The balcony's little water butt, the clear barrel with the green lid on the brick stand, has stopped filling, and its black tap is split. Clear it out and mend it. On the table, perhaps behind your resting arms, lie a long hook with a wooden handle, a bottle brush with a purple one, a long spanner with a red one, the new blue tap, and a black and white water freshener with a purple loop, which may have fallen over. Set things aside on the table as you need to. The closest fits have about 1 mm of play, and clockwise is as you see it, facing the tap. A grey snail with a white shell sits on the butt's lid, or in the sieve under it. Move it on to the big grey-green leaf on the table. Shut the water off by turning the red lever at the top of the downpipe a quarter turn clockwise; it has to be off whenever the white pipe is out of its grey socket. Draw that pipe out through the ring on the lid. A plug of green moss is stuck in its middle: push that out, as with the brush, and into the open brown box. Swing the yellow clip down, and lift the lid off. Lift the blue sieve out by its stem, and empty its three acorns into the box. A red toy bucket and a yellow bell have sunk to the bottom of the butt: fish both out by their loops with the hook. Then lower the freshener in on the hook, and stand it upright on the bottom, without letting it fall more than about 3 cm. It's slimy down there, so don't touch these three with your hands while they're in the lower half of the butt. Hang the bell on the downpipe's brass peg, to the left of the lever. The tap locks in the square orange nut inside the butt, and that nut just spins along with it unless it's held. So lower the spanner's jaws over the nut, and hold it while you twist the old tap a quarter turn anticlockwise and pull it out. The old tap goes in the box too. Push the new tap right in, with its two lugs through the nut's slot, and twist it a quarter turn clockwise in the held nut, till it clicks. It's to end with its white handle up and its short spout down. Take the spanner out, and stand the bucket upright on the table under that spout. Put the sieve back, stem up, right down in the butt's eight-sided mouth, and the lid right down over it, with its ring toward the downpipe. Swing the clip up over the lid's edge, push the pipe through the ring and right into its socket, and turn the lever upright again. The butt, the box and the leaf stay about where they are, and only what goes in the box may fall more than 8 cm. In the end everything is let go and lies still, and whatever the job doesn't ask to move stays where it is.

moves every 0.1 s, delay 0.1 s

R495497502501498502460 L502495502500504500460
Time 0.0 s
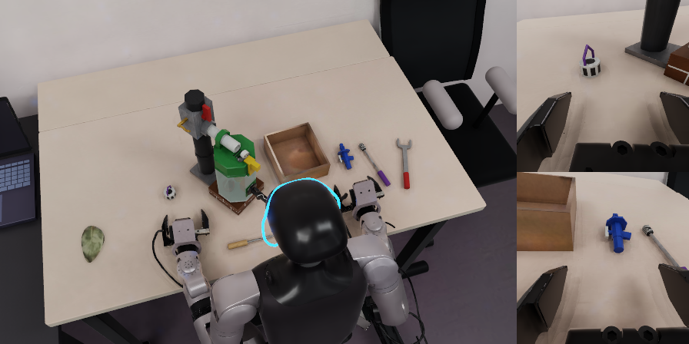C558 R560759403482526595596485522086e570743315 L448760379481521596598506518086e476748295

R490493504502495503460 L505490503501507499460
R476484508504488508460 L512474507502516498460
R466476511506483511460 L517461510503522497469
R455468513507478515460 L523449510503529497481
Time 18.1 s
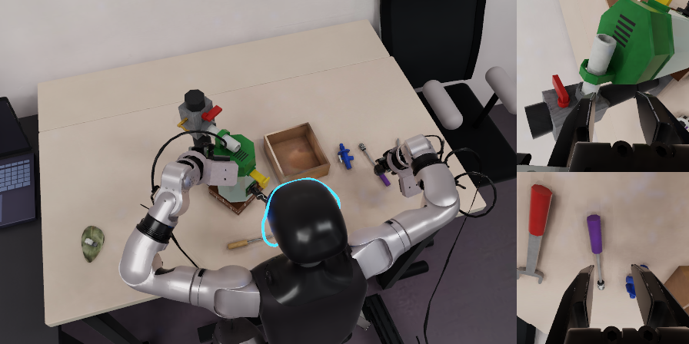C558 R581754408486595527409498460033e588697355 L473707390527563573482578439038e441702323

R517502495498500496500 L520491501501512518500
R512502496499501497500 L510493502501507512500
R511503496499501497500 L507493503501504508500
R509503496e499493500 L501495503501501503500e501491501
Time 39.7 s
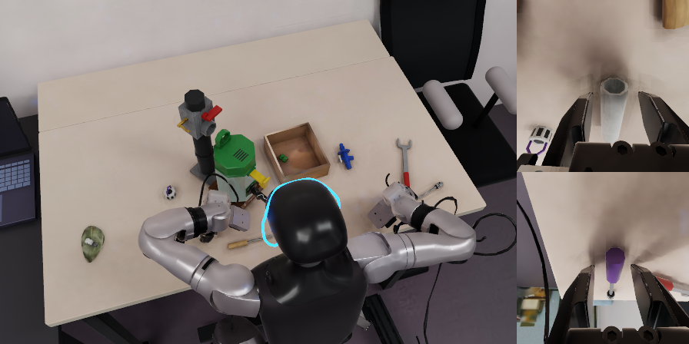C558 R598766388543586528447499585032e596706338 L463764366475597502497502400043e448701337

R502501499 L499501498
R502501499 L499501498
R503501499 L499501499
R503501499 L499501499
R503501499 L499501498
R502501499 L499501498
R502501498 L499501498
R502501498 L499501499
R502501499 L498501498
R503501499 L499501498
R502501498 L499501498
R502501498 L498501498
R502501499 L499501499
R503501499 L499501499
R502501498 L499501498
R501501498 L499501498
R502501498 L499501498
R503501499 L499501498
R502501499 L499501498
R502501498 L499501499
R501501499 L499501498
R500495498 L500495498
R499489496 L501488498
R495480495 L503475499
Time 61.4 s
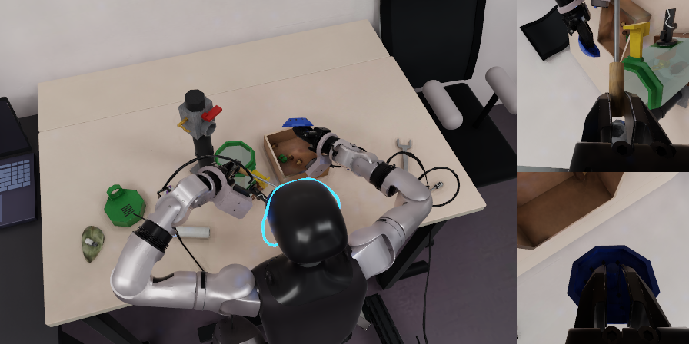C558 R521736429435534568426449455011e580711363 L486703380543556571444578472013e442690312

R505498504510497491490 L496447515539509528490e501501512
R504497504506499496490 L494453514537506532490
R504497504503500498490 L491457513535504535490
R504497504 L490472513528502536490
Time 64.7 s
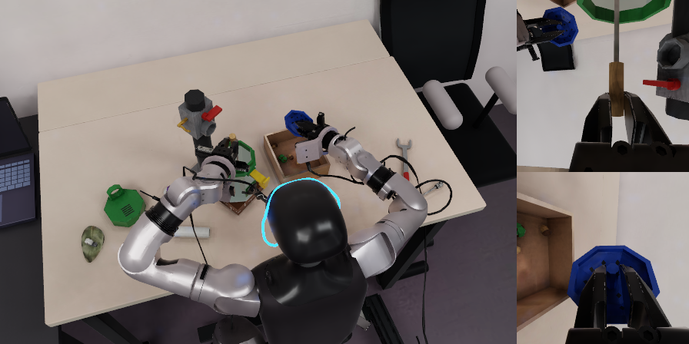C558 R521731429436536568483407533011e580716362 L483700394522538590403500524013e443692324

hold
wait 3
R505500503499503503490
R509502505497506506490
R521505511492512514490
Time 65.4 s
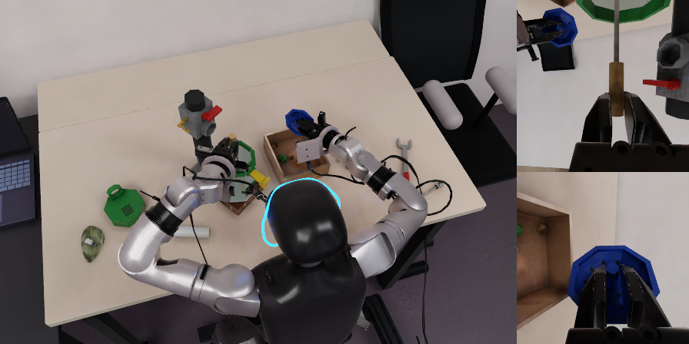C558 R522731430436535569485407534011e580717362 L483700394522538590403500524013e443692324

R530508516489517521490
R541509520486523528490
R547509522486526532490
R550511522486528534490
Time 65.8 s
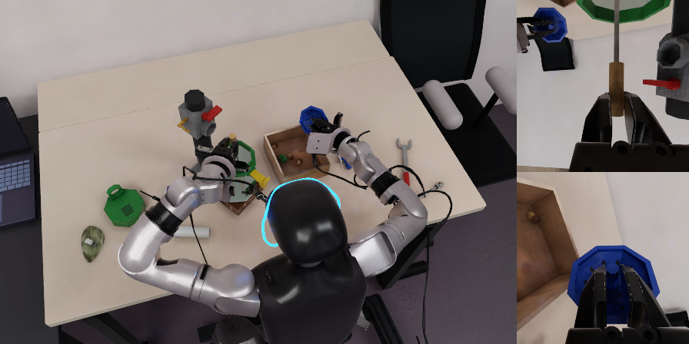C558 R533735436444530577518413547011e580721359 L483700394522538590403500524013e443692324

R551514520486529534490
R551516517486530533490
R551518515487531532490
R551519512488532532490
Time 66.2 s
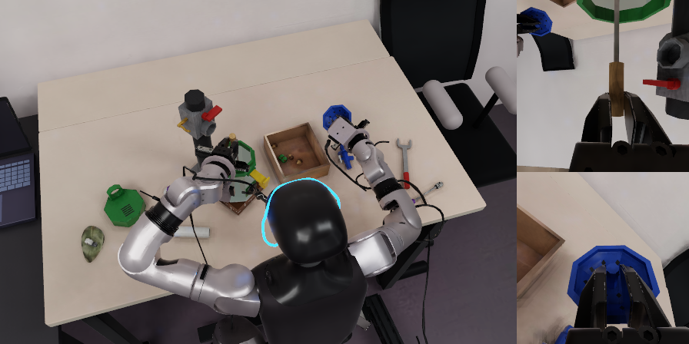C558 R551740443464526590566439544011e578726357 L483700394522538590403500524013e443692324

R551521509488532532490
R549521506489531530490
R546520504490531529490
R538516502493527525490
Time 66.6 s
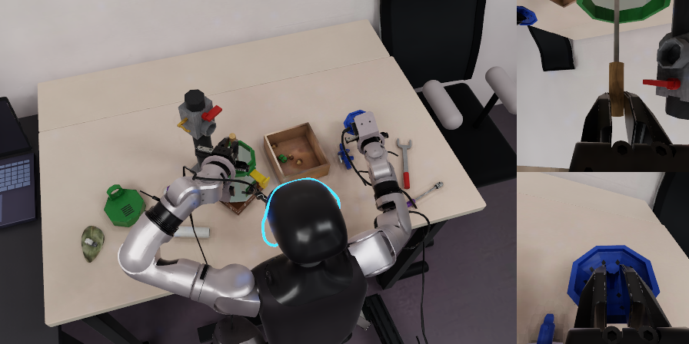C558 R569747446492530595596476516011e575730357 L483700394522538590403500524013e443692324

R532514500494524521490
R520517500496516513490
R510520500498509508490
R502520501500503503490
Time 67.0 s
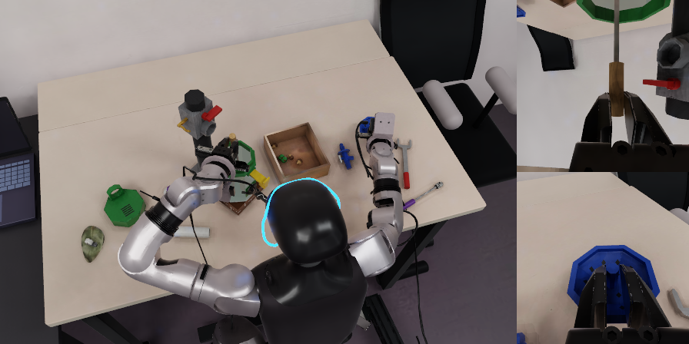C558 R580754446510538592599500489011e571730359 L483700394522538590403500524013e443692324

R498516502
R496511503501498498490
R495508502501497497490
R493503502501497497490
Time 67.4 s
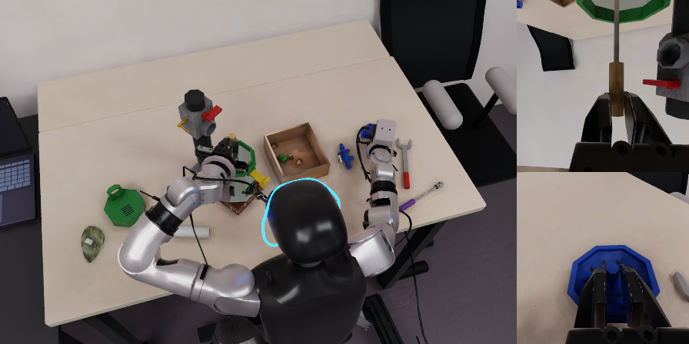C558 R582760446513538592599503484011e569731360 L483700394522538590403500524013e443692324

R492502501500497498490
R492503501499497498521
R492502501499497498521
R492502501499497498515
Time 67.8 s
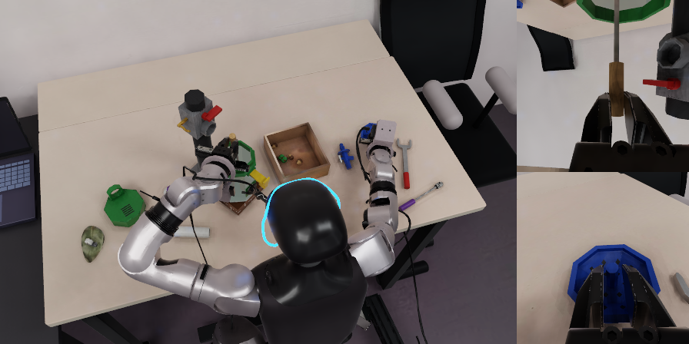C558 R583760446514537592599503484022e569731360 L483700394522538590403500524013e443692324

R492499502500496498500
R492499502500496498500
R492500502500497498500
R493499502500497497500
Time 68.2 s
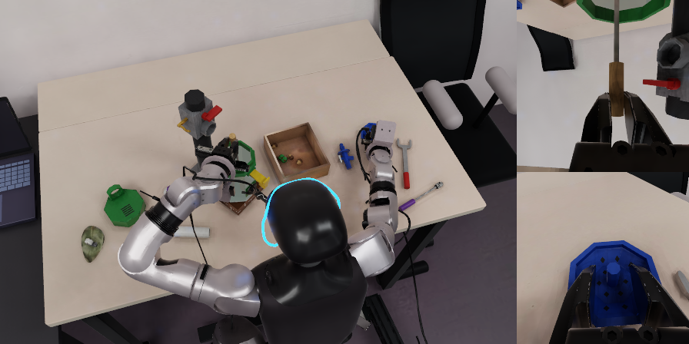C558 R582761446513538592599503485030e569731360 L483700394522538590403500524013e443692324

R493497499500497497500
R492494497500497497500
R490487491500497498500
R489480486500497499500
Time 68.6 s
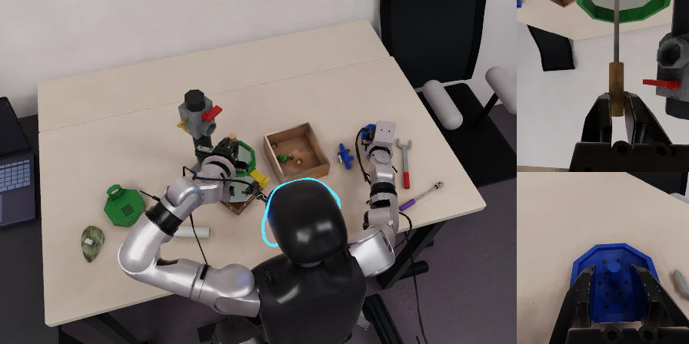C558 R582760444514538592599502485030e570732358 L483700394522538590403500524013e443692324

R488475483501496499500
R489472483501496499500
R475479490501486501529
R461486497502476503530
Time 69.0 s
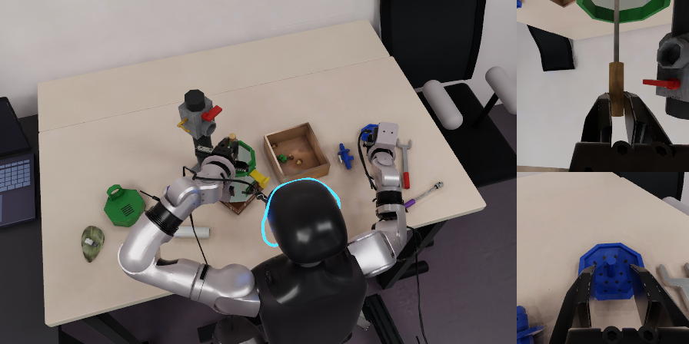C558 R581753439512538592599502487036e574734353 L483700394522538590403500524013e443692324

R444492497502464506516
R433494493502456507500
R428492486502453507500
R428494481501454507500
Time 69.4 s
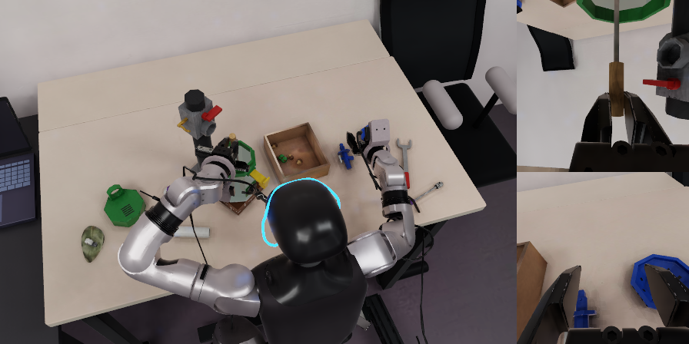C558 R564748437471534589596510527059e577732352 L483700394522538590403500524013e443692324

R428491476502455507500
R431491472502456506500
R434493468502457505500
R436495465501458504500
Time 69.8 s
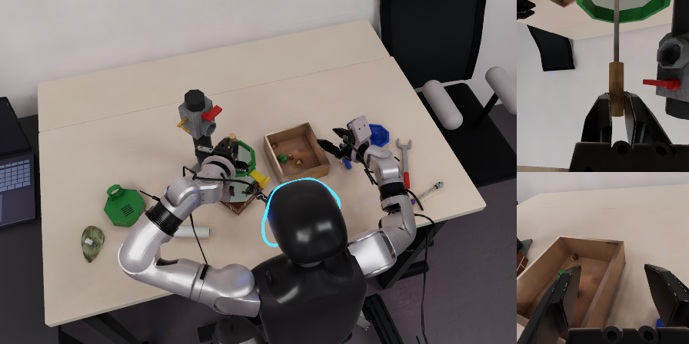C558 R540744430427526563567517572059e576729356 L483700394522538590403500524013e443692324

R438499461500459504500
R439501459498460503500
R446503461498464501500
R452503463498468499500
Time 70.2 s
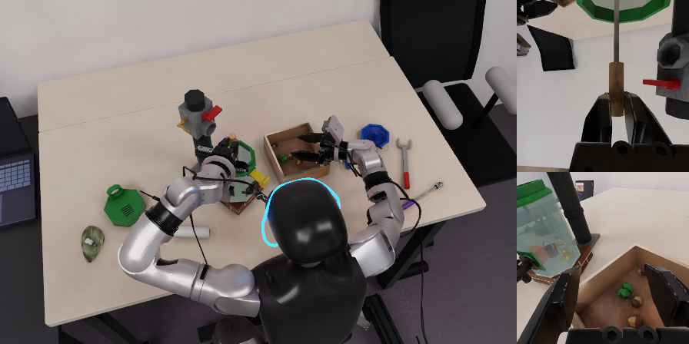C558 R518740418404519522525519595059e570727363 L483700394522538590403500524013e443692324

R463504468499474498500
R470503473499478498500
R479503480500485498500
R485503486500489498500
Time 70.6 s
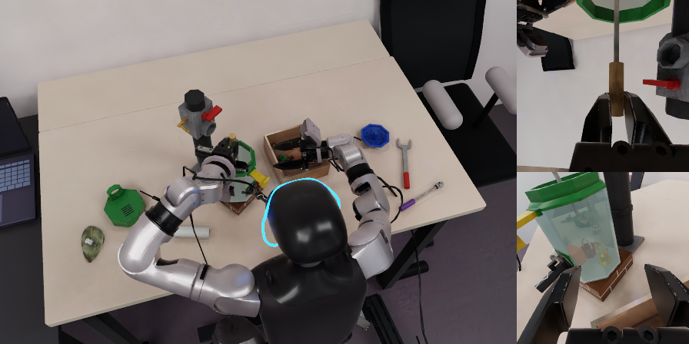C558 R505740409402519493497520598059e563725367 L483700394522538590403500524013e443692324

R491503491500494498500
R494502494500496499500
R496502495500497499500
R496502495500497499500
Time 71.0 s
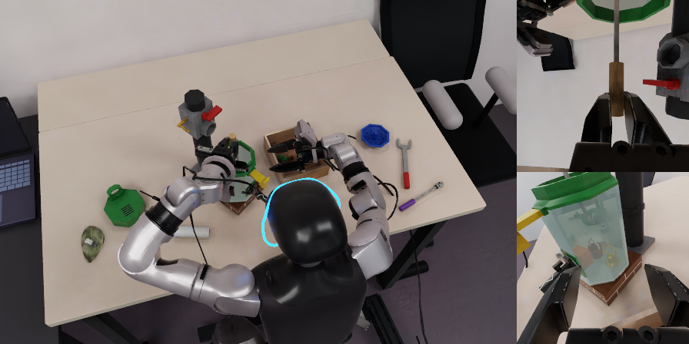C558 R503740407403519489493521598059e561725368 L483700394522538590403500524013e443692324

R497501495500497499500
R496501495501497499500
R496501495501497499500
R496501495501497499500
R496501495501497499500
R496501495501497499500
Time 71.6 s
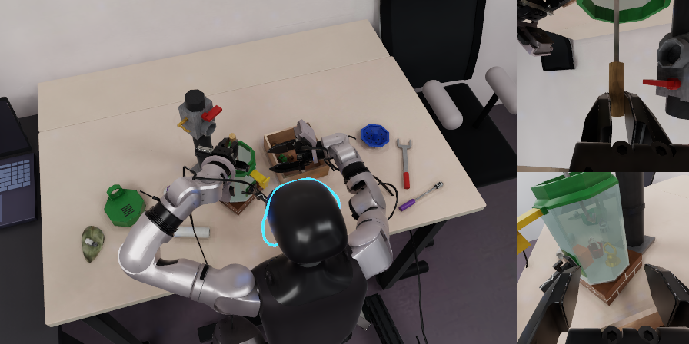C558 R503740407403520488492521598059e561725368 L483700394522538590403500524013e443692324

R497500496
R498500498
hold
hold
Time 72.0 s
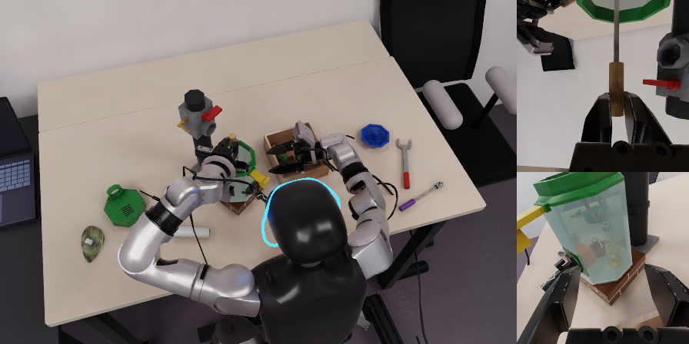C558 R502741406403520486491520598059e560725368 L483700394522538590403500524013e443692324

hold
hold
L501501499499498500490
L501502497499496500490
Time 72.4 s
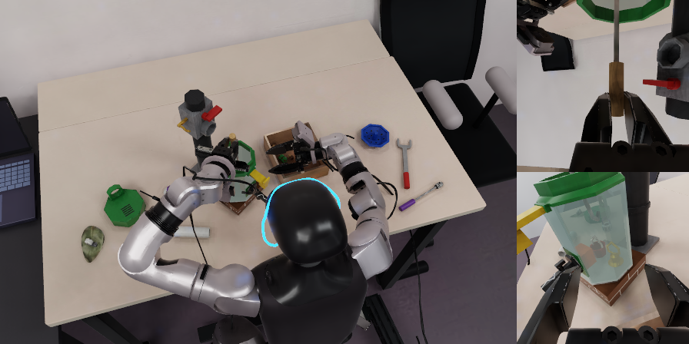C558 R502741406403521486490520598059e560725368 L483700394522538590403500524013e443692324

L503506492499491500490
L505511487499486500490
L506512485499485500490
L506512486499485499490
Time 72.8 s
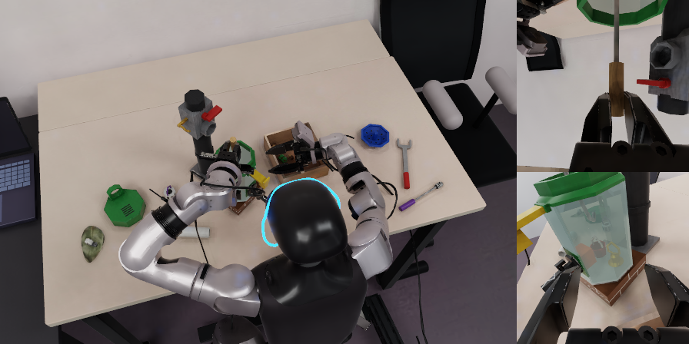C558 R502741406403521486490520597059e560725368 L484701391510537592401499512013e443693325

L503513491499489500490
L501515495499493500490
L499518499499496500490
L499519502
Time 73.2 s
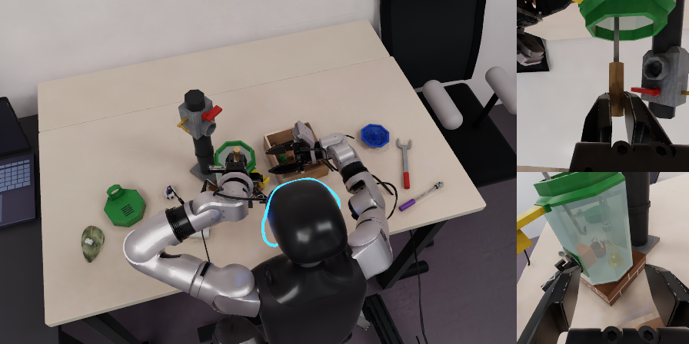C558 R502741406403521486490520597059e560725368 L486705388500538593400500500013e444694328

L499519503
L499517504
L500514503
L501512503
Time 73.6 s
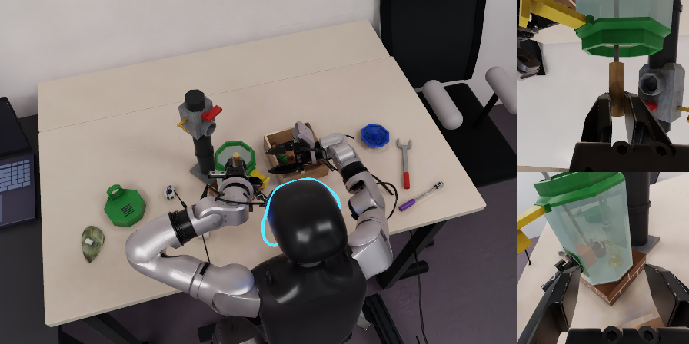C558 R502741406403521486490520597059e560725368 L485712389498538592400500498013e444698329

L501508501
L502504501
L501502500
L501502500
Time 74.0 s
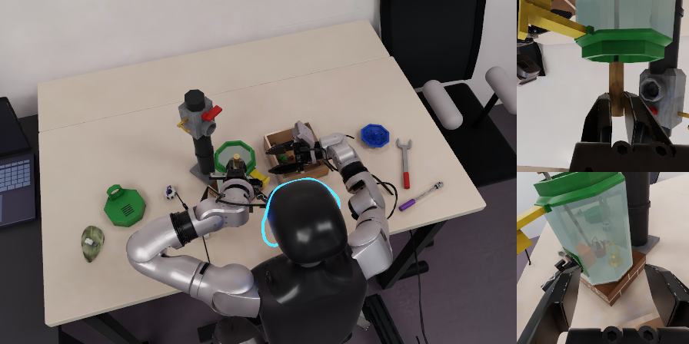C558 R502741406403521486490520597059e560725368 L485714389498538593400500498013e444699329

hold
hold
hold
hold
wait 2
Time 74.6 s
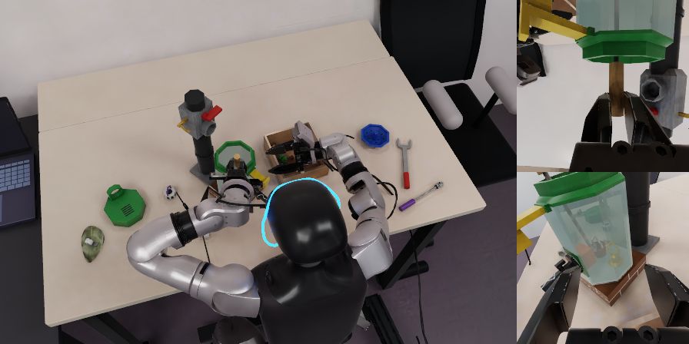C558 R502741406403521486490520597059e560725368 L485714389498538593400500498013e444699330

hold
R500497499500500500495 L499501500
R499494499500500500495 L498501500500499499490
R497479496501500500500 L495500500
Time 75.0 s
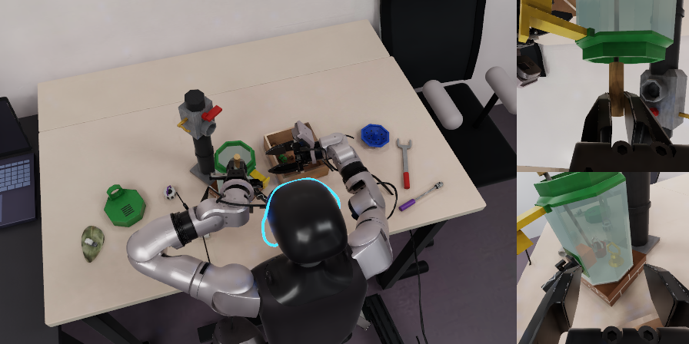C558 R502740406403521486490520597056e561724368 L485714389498538593400500498013e444699329

R497465495502500500500 L493499500
R494451490504499500500 L492499500
R491446486505499499500 L493498500
R485451486507501498500 L493499500
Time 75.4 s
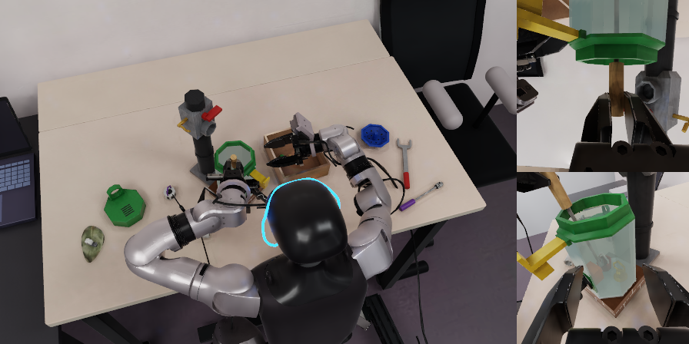C558 R500728404404522486490516598055e563722369 L483714389498538592400501497013e443699327

R481460487509503497500 L492498500
R481472491509505497500 L492499501
R484480494508506498500 L493498501
R489487497506505499500 L496498501
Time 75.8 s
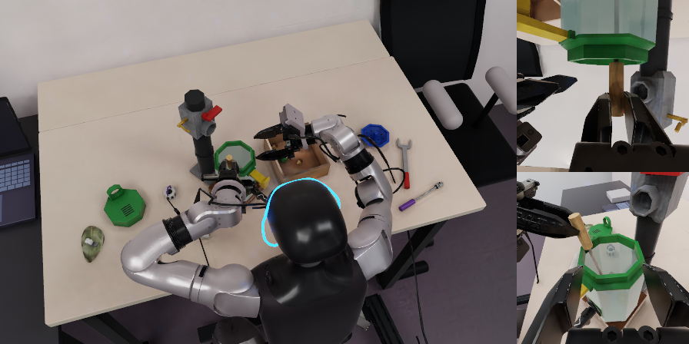C558 R494715400404527491492505600055e563717371 L481714389498538592400501498013e442699325

R493491498504504499500 L497498500
R497494500502503500500 L498495500
R499497500 L499492500
R501498501 L500489500
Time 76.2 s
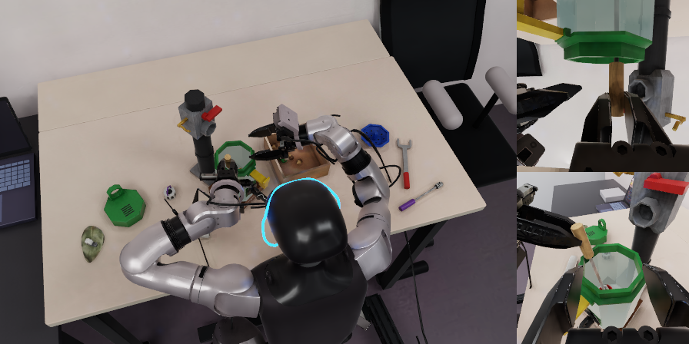C558 R491712398404529496496501600055e562716372 L480713389498537593400500498013e442698324

R501498501 L500489500
R501499502 L501485499501500500490
R501499502 L502481499
R501499502 L503476498503500500490
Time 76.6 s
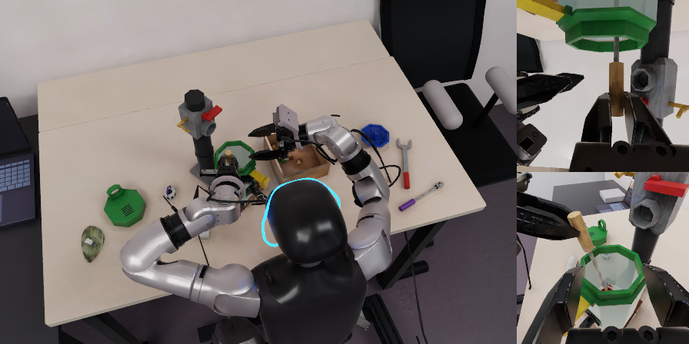C558 R491712398404529496496500600055e562716372 L481709389499536593400500498013e442696324

R501499502 L503474497503499499490
R501499502 L504474497503500499490
R501499502 L504473497503500499490
R502499502 L503472498503500499490
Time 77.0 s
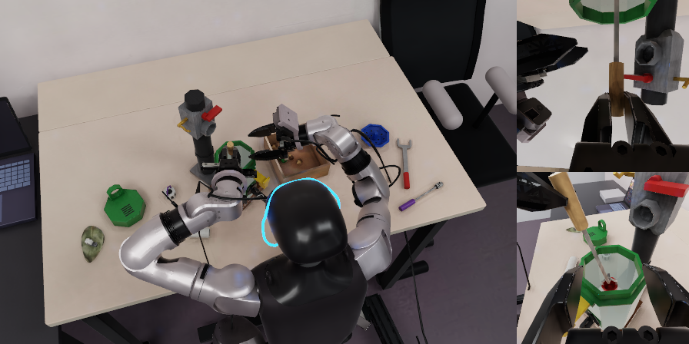C558 R491712398404529496496500600055e562716372 L482699389499531595400500499013e443692325

L503471497502499499490
L502469498502499499490
L502469498
L501469498501500499490
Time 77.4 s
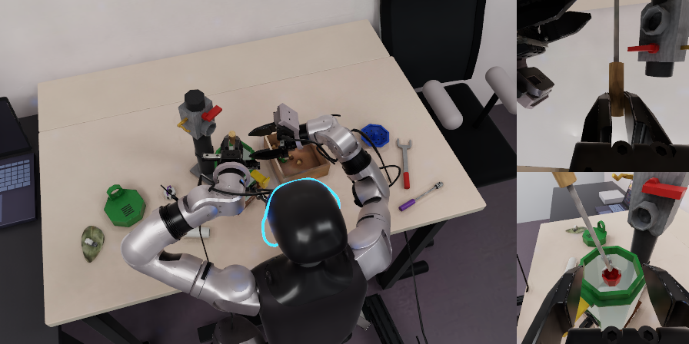C558 R491711399404528496496500600055e562716372 L484688388498526597400499498013e445687326

L501469498501500499490
L500472501499500499490
L501476503496500499490
L499485508492499499490
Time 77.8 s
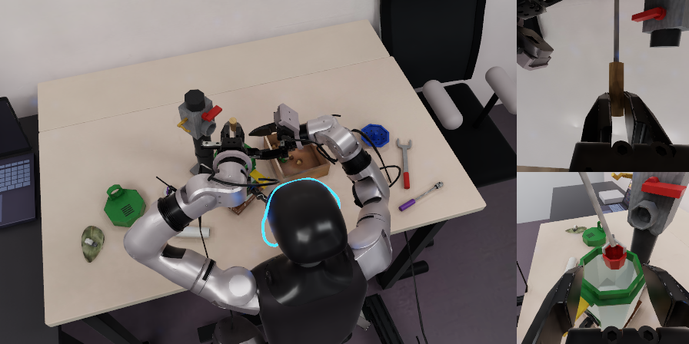C558 R491712399404528497497501600055e562716372 L485676388499523597400499499013e448682328

L498493511490499499490
L496499510491499499490e508487500
L496500506493499499490e505489496
L497503503495500499490
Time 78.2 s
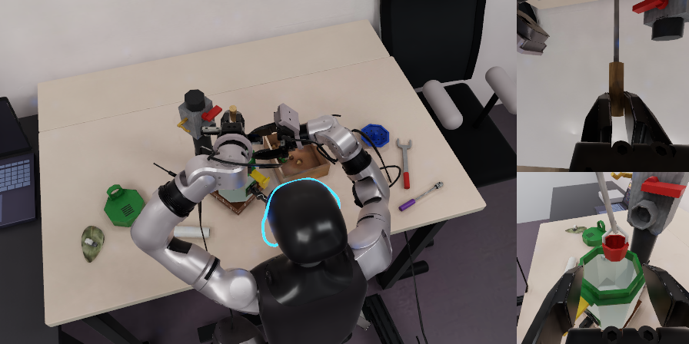C558 R491712399404528497497501600055e562716372 L485672390498530595400499498013e451678330

L499504502496500498490
L501502501
hold
hold
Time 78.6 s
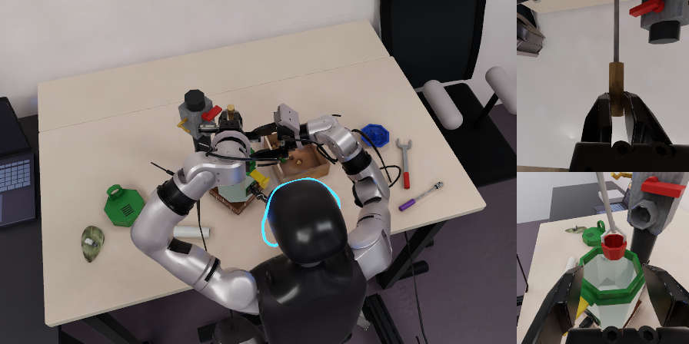C558 R491712399404528497497501600055e562716372 L484673391497533594400500497013e452677329

hold
hold
hold
hold
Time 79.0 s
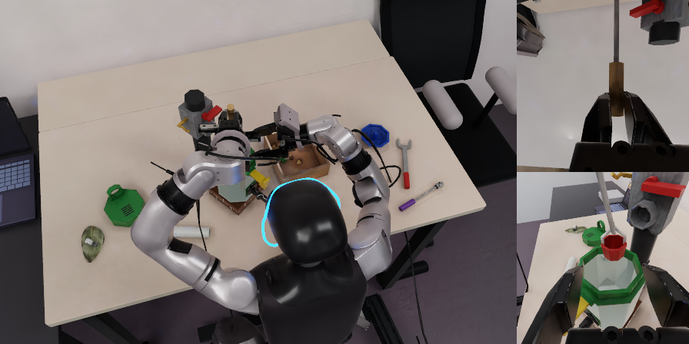C558 R491712399404528497497501600055e562716372 L484673391497534594400500497013e452676329

hold
hold
hold
R495501500
R490503501
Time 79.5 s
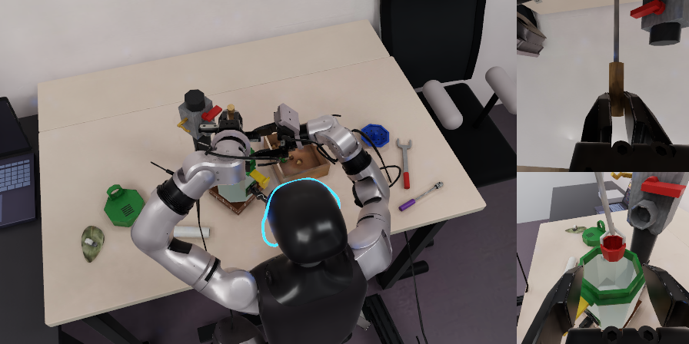C558 R491712399404528497497501600055e561716372 L484673391498534594400501497013e452676329

R484505501500501499500
R481505501
R482505501
R484505501
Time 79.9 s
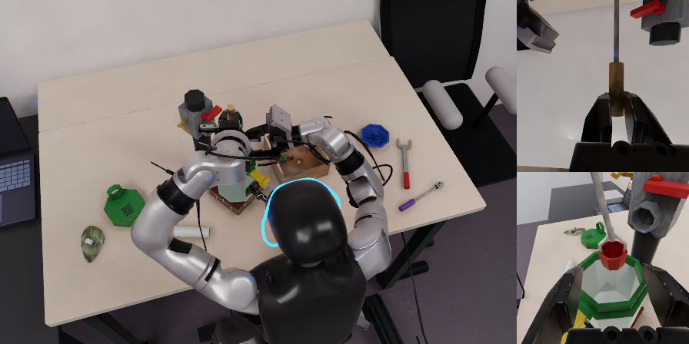C558 R486713399404528497498502600055e558717373 L484673391498534594400501497013e452676329

R485504500 Le500496494
R484503499 Le500495494
R486502499
R489501499 L499504501
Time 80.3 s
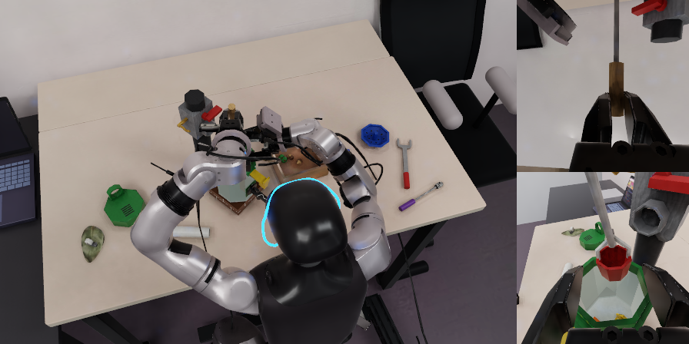C558 R482715399404529498498502600055e554718373 L484672391498534594400500498013e452675328

R493500499
R495499499
R497499499502499500460
R497498498502499501460
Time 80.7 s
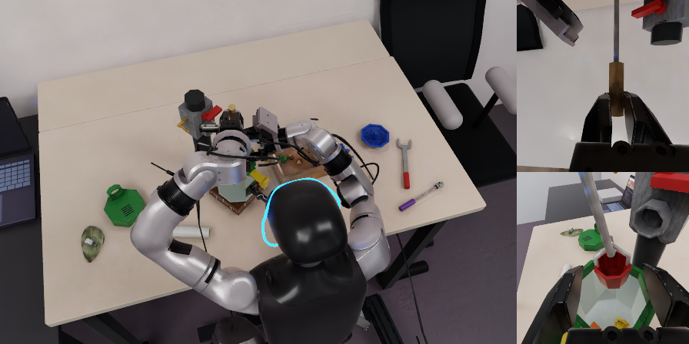C558 R480716399404529498499502600047e553718373 L484673391498534594400500498013e452675328

R497498498502499501460
R497499498501499500470
R497499498501499500470
R498499498501499500470
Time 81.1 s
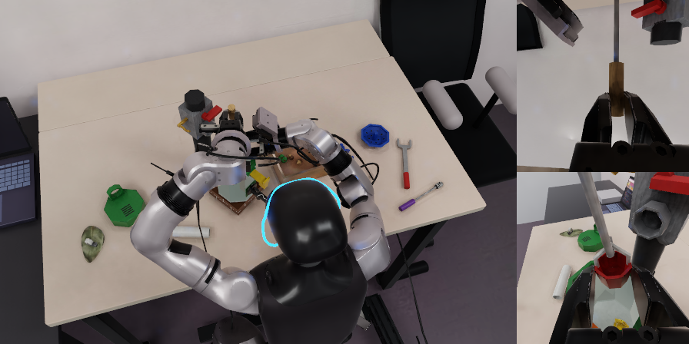C558 R480715400404529498499501600030e553718373 L484673391498534594400500498013e452675328

R498499498
R498499498
R498499498 L497501500500501498490
R498499498 L493502500500501495490
R498499498 L490502500500502492490
R498499498 L491500499501503491490
R498499498 L490500499501503490490
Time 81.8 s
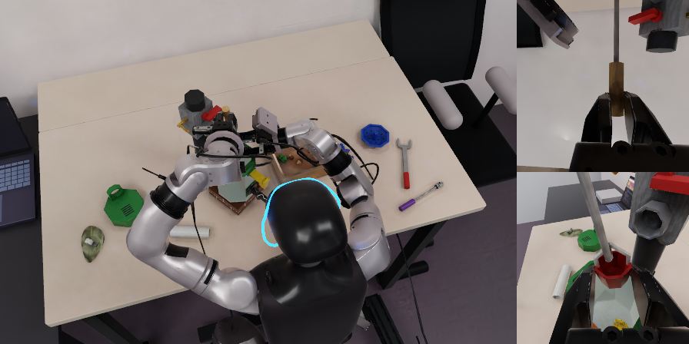C558 R480715400404529498499501600030e553718373 L481674391501535594400508498013e450677326

R498499498 L490500500502503490490
R498499498 L491500500502504490490
R498499498 L491499500502504491490
R499499499 L498497500502502494490
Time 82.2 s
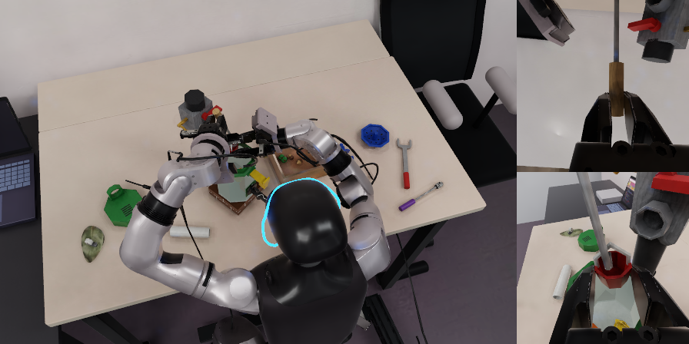C558 R479716399404529498498501600030e553718373 L477676391509535593402521502013e447681322

L504497500501501497490
L510496500
L512497499
L512494499
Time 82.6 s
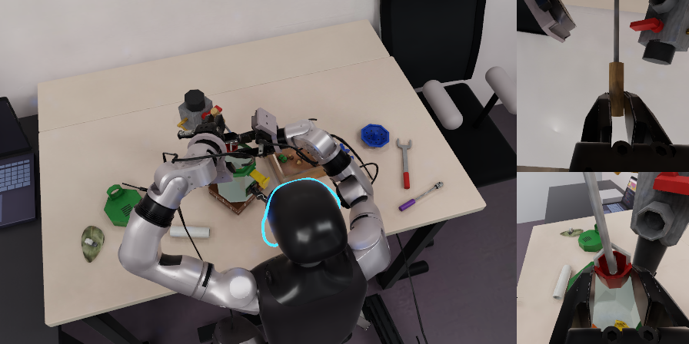C558 R479715399404529498498501600030e553718373 L477676392511534594403525502013e446681322

L510492499501500501490
L508487499
L505484500500500501490
L503481500500500503490
